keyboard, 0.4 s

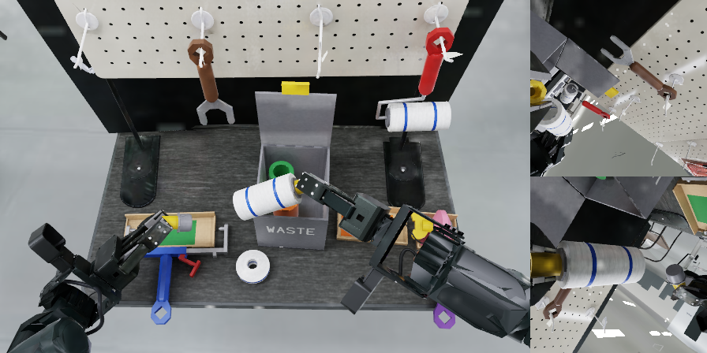R 38 609 354, -79 3 61, -36 -83 -42, 22. L -211 681 325, 78 -32 54, 30 -56 -77, 23. Camera 865, -5 85 52, 100 5 0

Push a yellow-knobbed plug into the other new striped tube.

R> a56 f21 s35 i5 q7 j19 x22 L> a17 r24 s38 i3 q1 l20 x23
